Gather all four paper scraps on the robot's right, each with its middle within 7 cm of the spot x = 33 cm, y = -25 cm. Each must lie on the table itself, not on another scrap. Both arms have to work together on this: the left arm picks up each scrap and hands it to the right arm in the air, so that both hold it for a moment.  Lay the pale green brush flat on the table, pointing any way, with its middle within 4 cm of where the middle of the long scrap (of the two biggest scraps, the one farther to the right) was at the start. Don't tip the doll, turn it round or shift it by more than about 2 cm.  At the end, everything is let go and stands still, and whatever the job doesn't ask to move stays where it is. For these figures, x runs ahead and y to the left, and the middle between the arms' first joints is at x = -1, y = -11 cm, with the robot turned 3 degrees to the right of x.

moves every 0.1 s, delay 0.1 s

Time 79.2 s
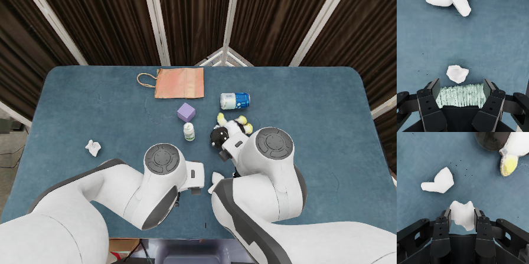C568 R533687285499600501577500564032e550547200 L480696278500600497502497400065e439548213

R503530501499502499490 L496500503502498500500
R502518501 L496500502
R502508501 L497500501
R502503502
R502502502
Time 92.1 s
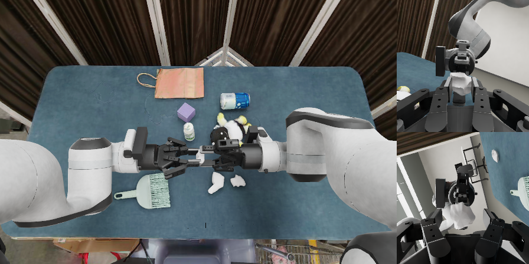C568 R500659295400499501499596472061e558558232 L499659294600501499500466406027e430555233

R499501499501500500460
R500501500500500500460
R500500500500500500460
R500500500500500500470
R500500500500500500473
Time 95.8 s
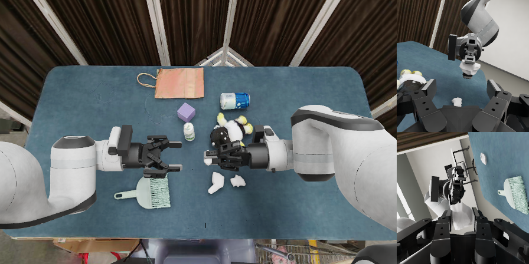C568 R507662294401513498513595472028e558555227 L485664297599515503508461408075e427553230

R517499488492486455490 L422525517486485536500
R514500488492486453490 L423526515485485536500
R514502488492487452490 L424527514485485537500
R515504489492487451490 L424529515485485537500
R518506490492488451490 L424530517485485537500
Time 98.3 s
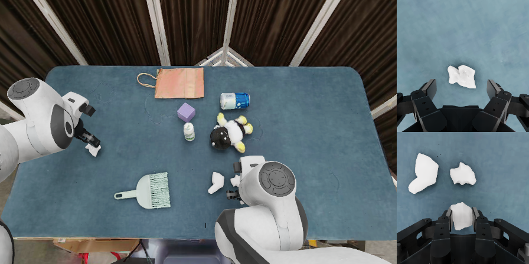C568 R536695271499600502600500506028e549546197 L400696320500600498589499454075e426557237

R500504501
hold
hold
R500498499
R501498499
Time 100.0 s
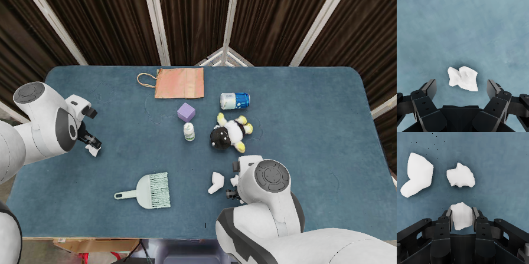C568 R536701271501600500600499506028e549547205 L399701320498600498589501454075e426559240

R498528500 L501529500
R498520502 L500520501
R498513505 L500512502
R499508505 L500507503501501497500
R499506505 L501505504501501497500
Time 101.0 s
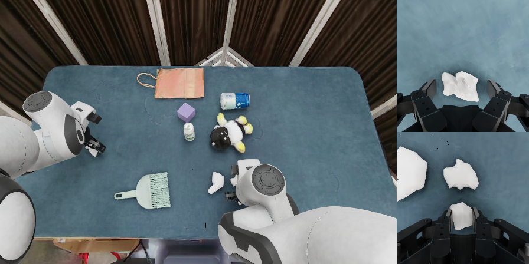C568 R536708271500600500600500505028e549550215 L400709320500600499589499453075e426563246

L500502501
hold
hold
hold
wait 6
R500499499500500500536 L500499499500500501460
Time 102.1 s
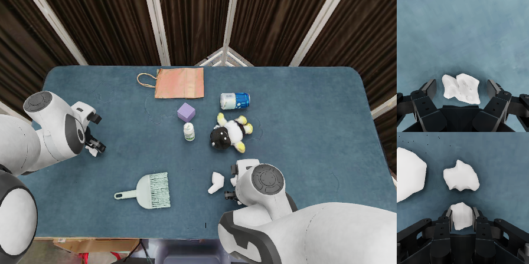C568 R536709272500600500600500505028e549551217 L400710320500600499588499453075e426563247

R500499499500500500536 L500499499500500501460
R501499499500501500536 L500499499500500500460
R501499499500501500528 L500499499500500500460
R501499499500500500519 L500499499500500500460
R501499499500500500510 L500499499500500500460
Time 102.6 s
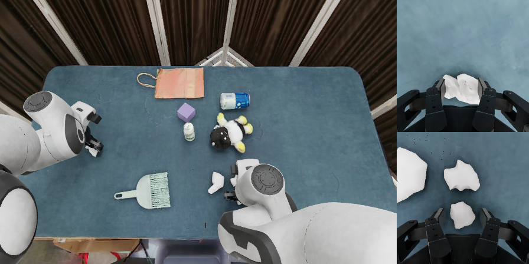C568 R536709271500600500600500505058e549551217 L400710320500600499588499453043e426563247

L500499499500500500460
L500499499500500500460
L500499499500500500460
hold
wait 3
R500493499 L500493499
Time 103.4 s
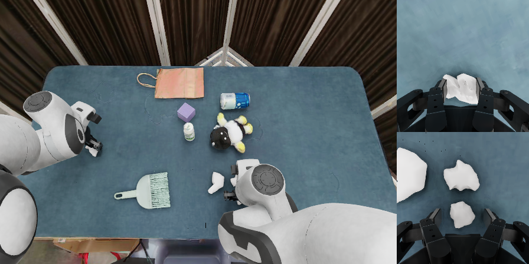C568 R536709271500600500600500505064e549550216 L400710320500600499588499453040e426563246

R500487500 L501486499
R500471500 L501471498
R499458499 L502458497
R494448502498499505508 L512449492500502495490
R490443504497500510508 L522444488502503490490
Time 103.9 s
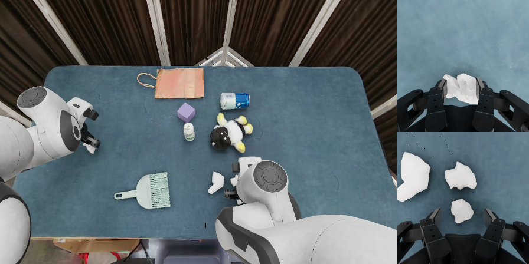C568 R536703272500600499600501503065e549548209 L400703322501600500588499453040e426560242

R478447511493503521506 L543449480505507480490
R469452518489504530500 L561454475508510470490
R462458525486506538500 L576460470511513462490
R459463531485507542500 L581462468513515459490
R460468535486507544500 L583462469515516458490
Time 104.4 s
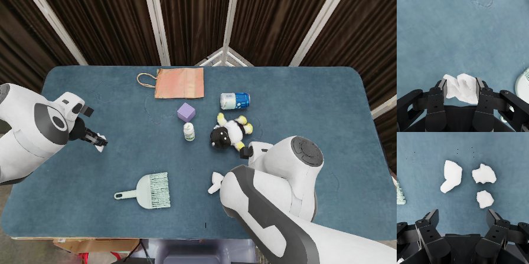C568 R527684274468594490595531493072e552546194 L418686317531595507580477445040e425552227

R461472538487507544500 L583462471516516457490
R463477539490507544500 L582461472516516457490
R465481539493508545500 L582462473516515457490
R467483539496509545500 L581462474516515457490
R470483539498510545500 L581463475516514457490
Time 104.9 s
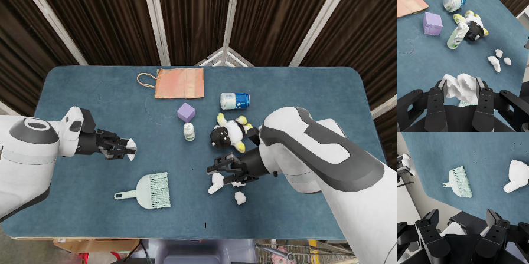C568 R510668283420559486560576476072e554548206 L449673306578562510547452426040e424549220

R473485538499511544500 L578465477516514457490
R476486537500511542500 L575468479515513458490
R483493532500509533500 L562477484512511464490
R488498526501506525500 L549483488510508470490
R494504519501503515500 L529492496506505481490
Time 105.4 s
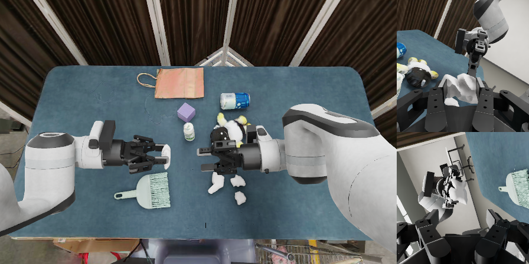C568 R499658292401510498510595470072e554553224 L478659296599515501508452413040e425551226

R498506515501502508500 L514496502504503488490
R501507512501501504500 L505498506502501494490
R503507510 L501497507501501496490
R504507509 L501497507501500496490
R504508508 L501498506501500496490
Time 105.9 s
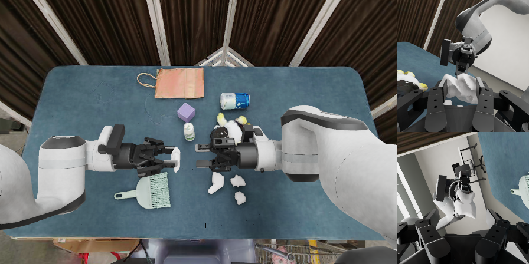C568 R497658294400502500502595470072e554556230 L483658294600504498500455411040e425554232

R503508507 L501499505500500497490
R502507505 L500501503
R500505503 L500502502
R499502501
hold
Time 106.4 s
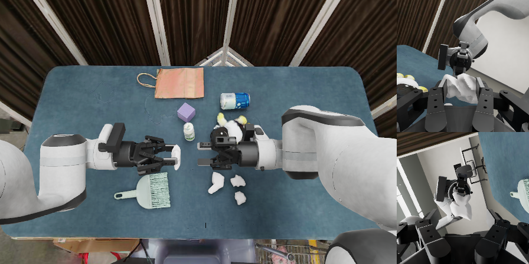C568 R498660296400500501500596471072e555558233 L483658296600501498499455411040e425555234

R499497499
R500497499
R500497499
R500497499
R500497499
R500497499
R500498499
R500498498
R500499498
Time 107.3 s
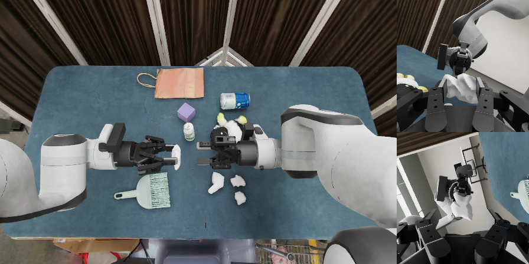C568 R498660297400500500500596471072e555559234 L483658296600501498499455411040e425555234

R500500498
R500501498
R500501498
R501501498
hold
hold
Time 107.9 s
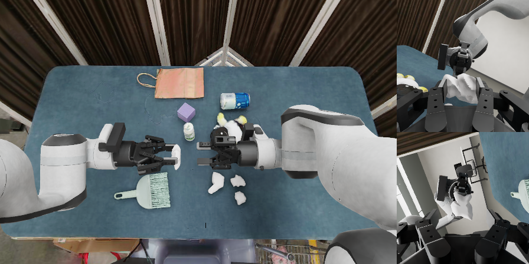C568 R498659296400500500500596471072e555558233 L483658296600501498499455411040e425555234

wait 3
R495500500501500500500
R490500500502500500500
R481499499504500500500
R472499499505500500500
R466500499505500500500
R464502498505500500500
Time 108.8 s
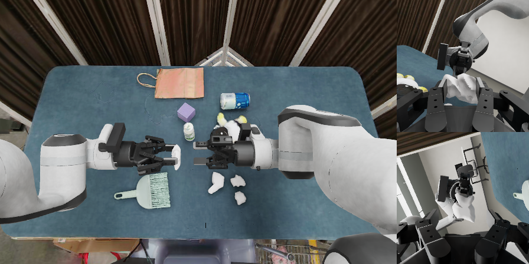C568 R494658297400499501499596472072e554558232 L483658295600501498499455411040e425555234

R469503498504500499500
R474503499504500499500
R483503500503501499500
R489503501503501500500
R494503501503501500500
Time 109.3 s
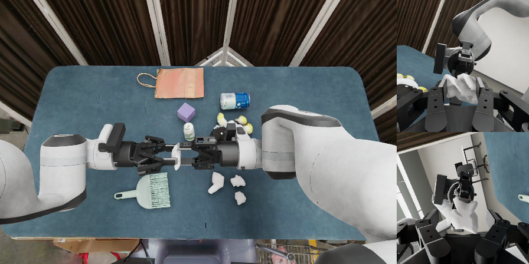C568 R484658296400499500499596473072e550558232 L483657295600501498499455411040e425555234

R496503501503501499500
R496503500503501499500
R496503500503501499500
R496502499
R497502499
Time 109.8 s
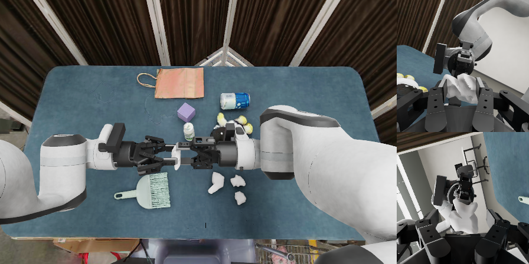C568 R484659296400499501499597474072e550558232 L483658295600501498499455411040e425555234

R499501500501500500460
R500500500501500500460
R500500501500500500460
R500500501500500500460
R500500501500500500460
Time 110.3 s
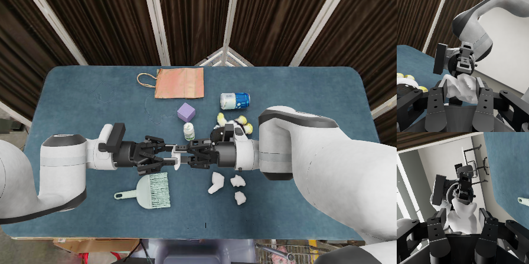C568 R483659296400500501499597476045e550558232 L483658295600501498499455411040e425555234

R500500500500500500460
R500500500500499500469
R500500500500499500469
R500500500500499500469
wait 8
L501500499501500500526
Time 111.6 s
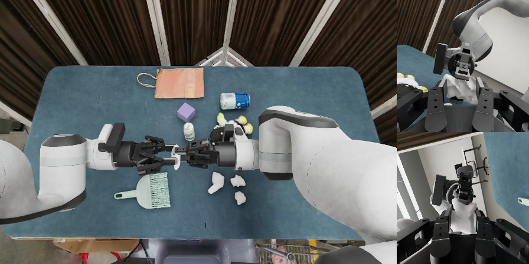C568 R483659296400500501500597476032e550558232 L483658296600501498499455411040e425555234

L501500499501501500526
L501500499501501500526
L501500499501500500520
L500500500500500500512
hold
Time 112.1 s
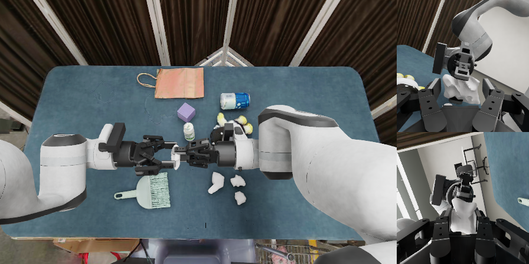C568 R483659296400500501500597476032e550558232 L483657295600501498499455411064e425555233

hold
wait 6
R507500500 L494501500
R513500500 L487501500
R523502498502497495490 L477504497500502507500
R530504496504493491490 L468508494499505513500
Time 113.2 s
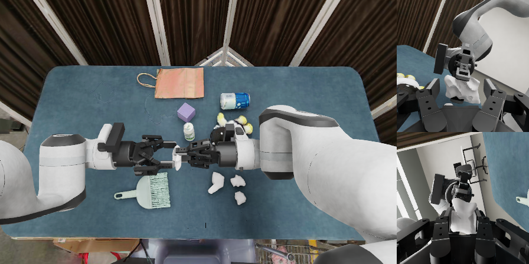C568 R484660296400501500501597476032e550557232 L482658296600502499500455411066e425555233

R529507493508487482490 L465514490497509524500
R525508491511482474490 L466516488495512533500
R519509489514478467490 L470518488494514540500
R515508488516476464490 L474518488494515544500
R512508487517475463490 L477519487494516546500
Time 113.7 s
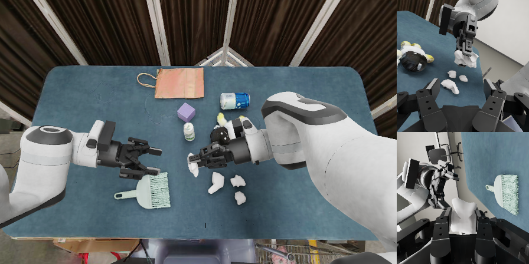C568 R495666291406527480530595489032e551556228 L470665291593534487506452412066e425551225

R510509485518474462490 L478520487494516547500
R511510485518474463490 L477522487494515547500
R511511485518475463490 L476523488494515547500
R513512485519475464490 L471527487499513545500
R515513484520476464490 L467531486504513543500
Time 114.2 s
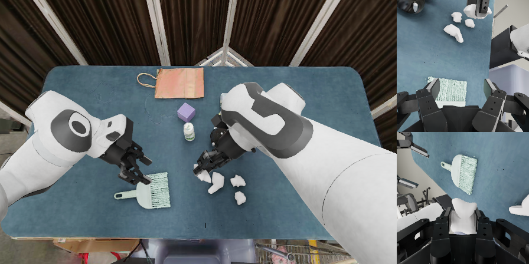C568 R501671286442571461568569524032e548551218 L461674285554578468516453413066e428548213

R521519477524478467490 L458541480515512538500
R526525468528480470490 L451549472523512533500
R533534458532483475490 L450549467527511527500
R539540451535485480490 L452544464527511522500
R535541454530489486490 L465529471521508515500
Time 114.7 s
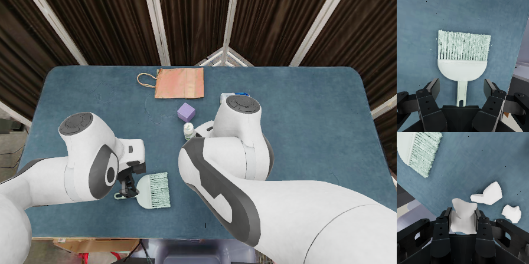C568 R510682280488596476576525560032e546548207 L446691280511598484517482403066e430547207

R530540459524492491490 L476516480514506510500
R519528472516496495490 L487505491508503505500
R511519485510499498490 L493500499504501503500
R505508494506501500490 L496498502502500502500
R503503499504501501490 L497499503
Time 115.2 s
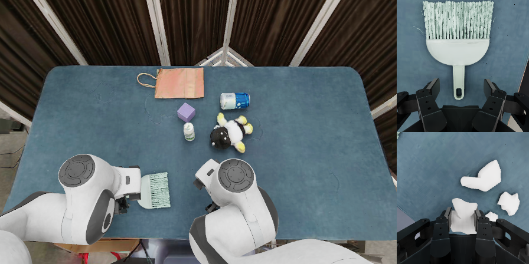C568 R517695268501600497571502570032e547547200 L440697273501600498512498401066e431546202

R502501500503501501490 L497500502
R502501499 L497500501
R503501499 L497500501
R503501499
R502501498
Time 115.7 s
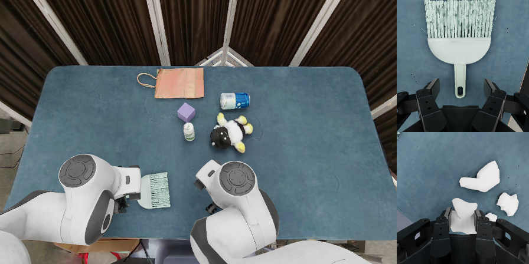C568 R518696269500600499571501570032e547547200 L439697274500600499512499401066e431546202

R502501498
hold
hold
hold
hold
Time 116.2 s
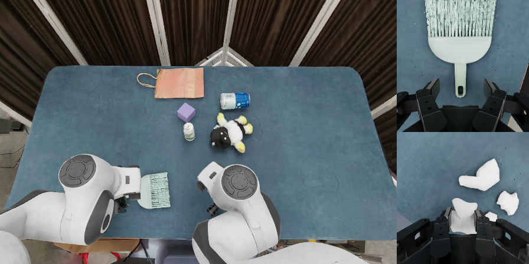C568 R518696268500600500571500570032e547547200 L439697274499600499512499401066e431546202

hold
R499503500 L500505500500500500484
R499507500 L500509500500500500484
R499517500 L500519500500500500487
R500526499 L500528500500500500495
R500532499 L500533499
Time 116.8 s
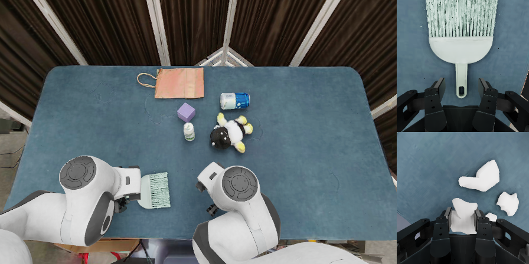C568 R518697268499600501572500570031e547547202 L438698274499600501512501401050e431546204

R500536500 L500536499
R499532501 L501532500
R499527502 L501526501
R499518503 L501518503
R499512506 L500512505
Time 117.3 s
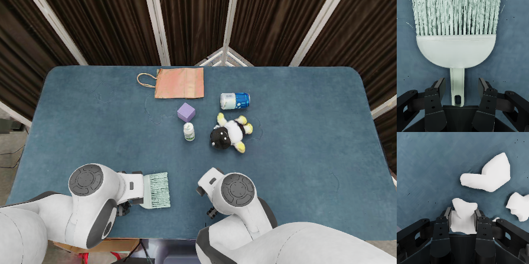C568 R518706267499600501572500570031e544549211 L439707273499600501511501401049e431548216

R499507507 L499507506
R499505508 L498505506
R499505507 L498505506
R500505506 L498505506
R500505505 L498505505
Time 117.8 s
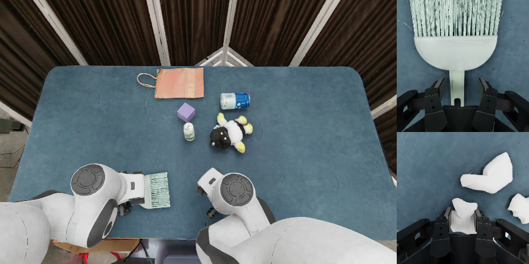C568 R518707267499600501572500570031e543550214 L439708273499600500512501401049e430549219

R500505503 L499504503
R499503502 L500503502
hold
hold
hold
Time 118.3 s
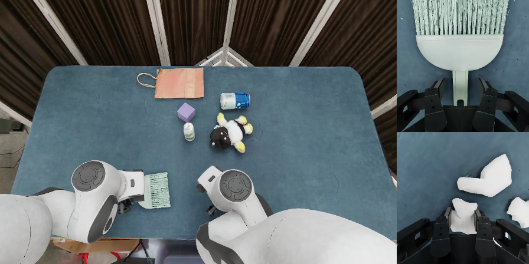C568 R518709269500600500572500570031e543551216 L438709274499600499512499401049e430550222

R500498499
R500498498 L501498499
R500498498 L500498499
R500498498 L500498499
R500498498 L500498499
R500498498 L500498499
R500498498 L500498499
R500498498500500500539 L500498499500501500460
R500498498500500500539 L500498499500501500460
R500498499500500500539 L500499499500501500460
R500498499500500500531 L500499498500500500462
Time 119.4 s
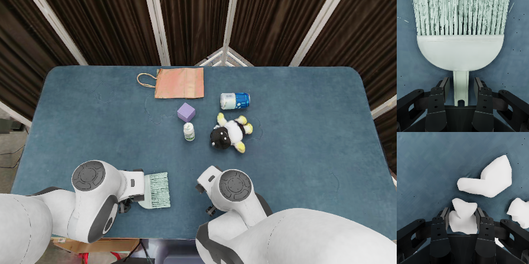C568 R518709269500600500572500570044e543551216 L438709275499600500512500401034e430550222

R501499498500500500522 L500499498500500500470
R501499498500501499513 L500500498499500500478
R501500498 L500500498499500500478
L500500498499500500478
hold
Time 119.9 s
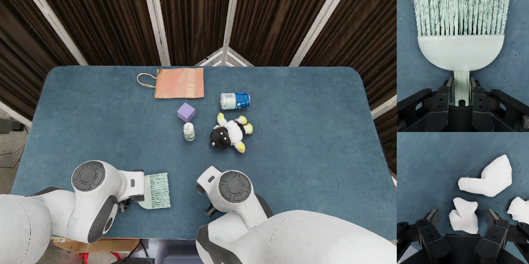C568 R518708268500600500572500569071e543551216 L438709275499600500511500401022e430550221

hold
hold
hold
hold
hold
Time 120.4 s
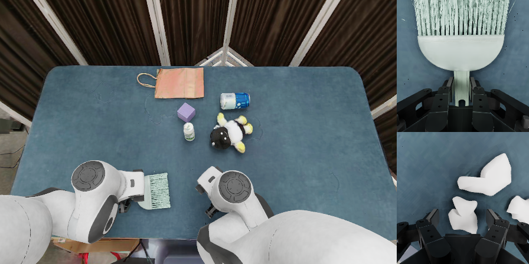C568 R518708268500600500572500569071e543551215 L438709274499600499512499401022e430550221

R499494500 L500494500
R499487501 L500487500
R499471501 L499473501
R499457501 L497460502
R500441502500499502514 L484457506
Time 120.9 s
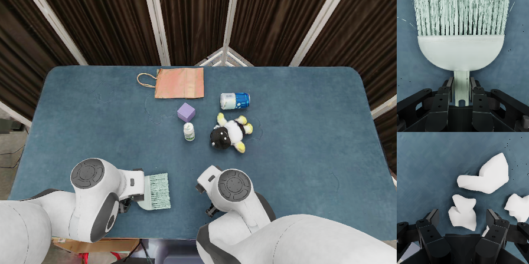C568 R519705268502600499573499569071e544549211 L439706274500600497512497401022e431549216

R501430503501498502514 L474459508
R504421505501498502511 L455473512
R507416507501498503500 L440487514
R507425507501498503500 L429499517
R506437506501498504500 L424505519
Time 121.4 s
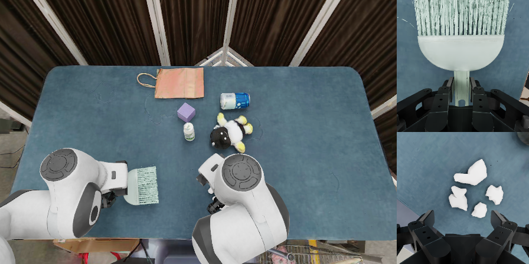C568 R521681270503600499573498568085e552546186 L428695277500600499512499401022e429546202

R502461503500498504500 L433507521
R499481501499497503500 L442509521
R497495500499497503500 L460510517
R496501501498497503500 L473509513
R496502501498497503500 L483508510
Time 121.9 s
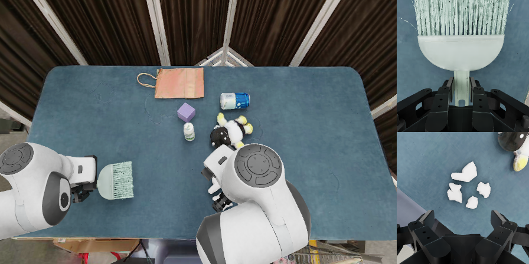C568 R523668271503600502573497568085e557548172 L409695281501600500513500401022e425546206

R496502501498497503500 L488507508
R497502502498498502500 L489506507
R498502503 L489505507
R499502503 L490505507
R500501504 L492504505
